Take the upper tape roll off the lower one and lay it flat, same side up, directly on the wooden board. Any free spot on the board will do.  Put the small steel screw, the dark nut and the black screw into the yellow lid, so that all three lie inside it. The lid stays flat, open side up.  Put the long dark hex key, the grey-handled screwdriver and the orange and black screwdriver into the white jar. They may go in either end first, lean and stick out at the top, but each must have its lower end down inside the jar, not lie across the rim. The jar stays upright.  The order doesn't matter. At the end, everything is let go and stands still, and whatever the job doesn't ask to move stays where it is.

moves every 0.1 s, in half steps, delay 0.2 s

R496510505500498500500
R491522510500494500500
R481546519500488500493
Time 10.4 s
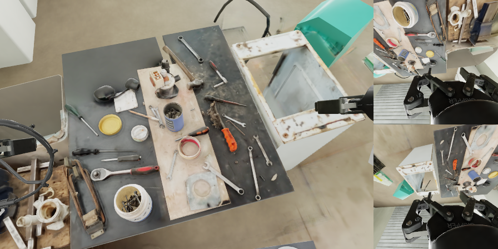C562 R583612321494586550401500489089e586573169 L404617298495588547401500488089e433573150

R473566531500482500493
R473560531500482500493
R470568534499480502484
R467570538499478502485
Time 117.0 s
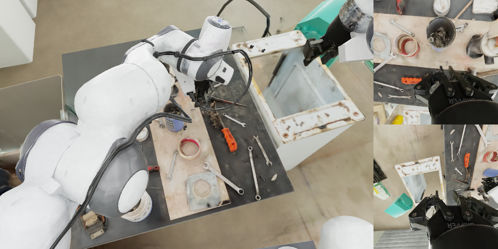C562 R593629368499598517401501489049e644581249 L507690371486598490466504594024e457591279

L494534525506496513500
L495532523506496513500
L495532523506496513500
L495534523506496513500
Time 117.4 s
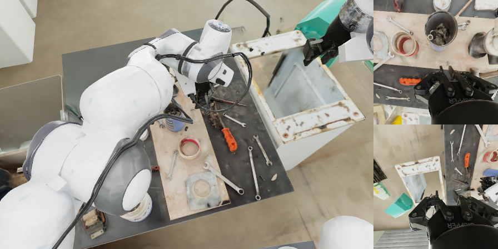C562 R593629368499598517401501489049e644581249 L507693372485598489466505594024e457593280

L494532525507494511500
L494528525507494511500
L493522527507494511500
L493518527507496511500
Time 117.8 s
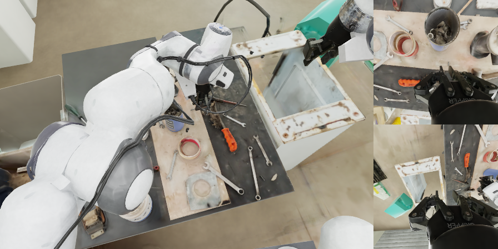C562 R593629368499598517401501489049e644581249 L507696371485598489466505594024e458594280

L494518525507496511500
L494518525507496511500
L498514520506496508500
L501506517504498506500
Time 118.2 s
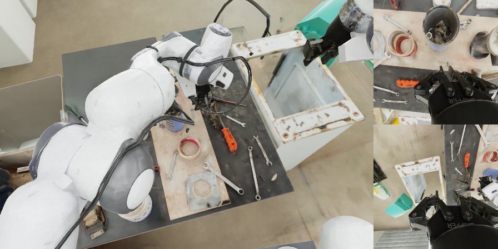C562 R593629368499598517401500489049e644581249 L507698372482598490465503594024e459596281

L500494515
L499486510
L498486506
L497490501
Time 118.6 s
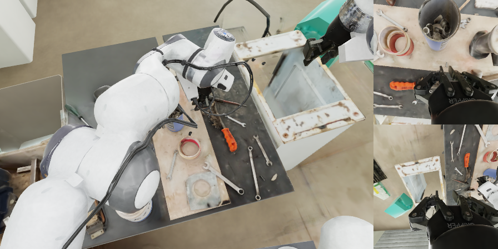C562 R593629368499598517401500489049e644581249 L507700374480598491464501593024e460599281

L497496497
L497500495
L497500495
L497500495
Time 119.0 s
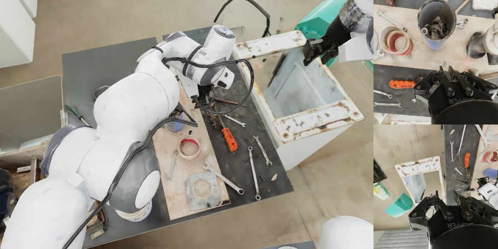C562 R593629368499598517401500489049e644581249 L507698375480598492464500593024e460600281

L497500495
L497500495
L497500495
L497500495
L497500495
L499498497
hold
L498496499
L498496499
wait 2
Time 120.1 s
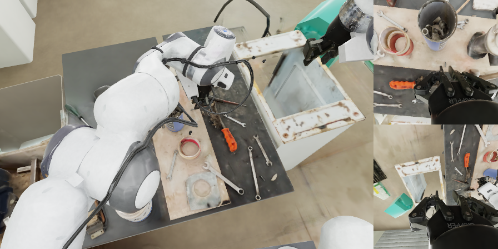C562 R593629368499598517401500489049e644581249 L507699375480598492464501593024e460600281

hold
hold
L504502501
L504502501
